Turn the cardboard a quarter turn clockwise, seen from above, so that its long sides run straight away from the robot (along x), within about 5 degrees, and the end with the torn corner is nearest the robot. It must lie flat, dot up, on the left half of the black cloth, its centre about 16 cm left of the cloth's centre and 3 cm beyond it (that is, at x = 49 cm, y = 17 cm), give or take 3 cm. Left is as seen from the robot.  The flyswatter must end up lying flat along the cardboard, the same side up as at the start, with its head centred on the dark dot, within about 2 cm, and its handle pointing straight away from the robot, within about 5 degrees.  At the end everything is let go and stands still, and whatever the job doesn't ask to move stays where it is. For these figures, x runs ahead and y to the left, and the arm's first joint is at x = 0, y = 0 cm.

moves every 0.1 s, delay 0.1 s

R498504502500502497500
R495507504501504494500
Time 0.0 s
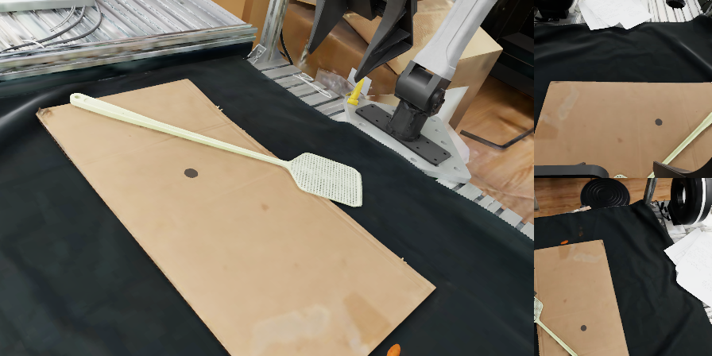C538 R534554381448568449429500571074

R490516509502508487494
R486525513503513480494
R486538519505517472491
R489546522507520467500
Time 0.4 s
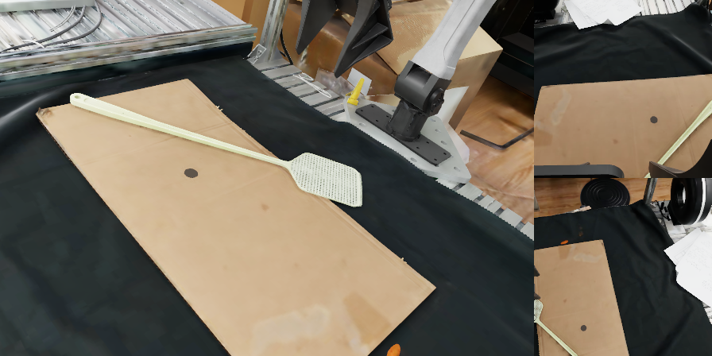C538 R528556383449573454436505577065

R490548523508522465490
R492548524508524466500
R493548524509526467490
R494548524510528468500
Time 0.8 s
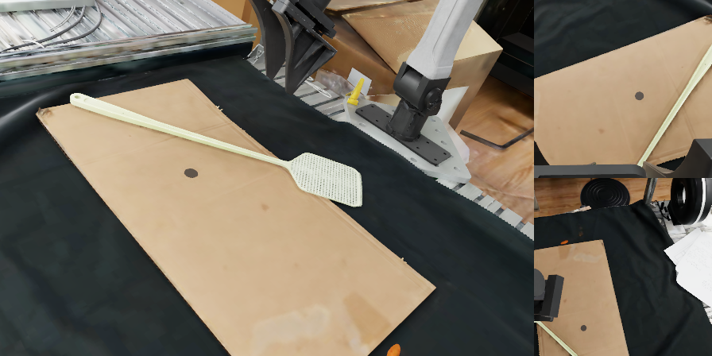C538 R520570389464588470459514590052

R492549524511529470490
R491551525513530472500
R493550525514528475490
R494547524515526478500
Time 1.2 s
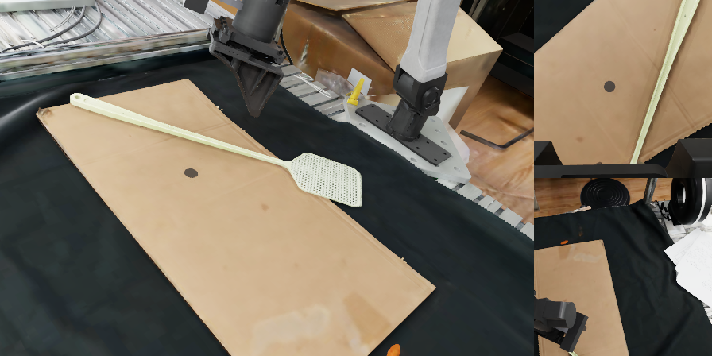C538 R513585395484598486489512599040

R498538519512521483490
R501530515510516488500
R505517511507511492500
R505509508505507494500
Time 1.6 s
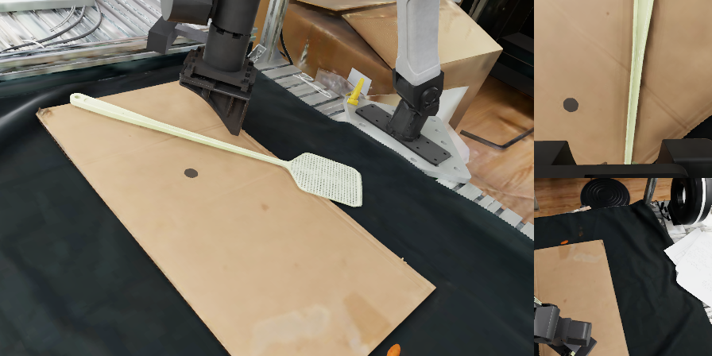C538 R510597399497600499509502600029

R504505506503504496500
R504505506502503496500
R506507506502503495500
R506507506502503495500
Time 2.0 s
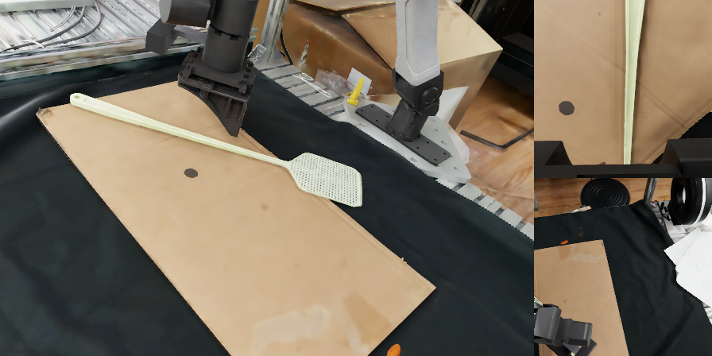C538 R510597400497600500512500599031

R505506505502502496500
R504505503502501497500
R503502501
hold
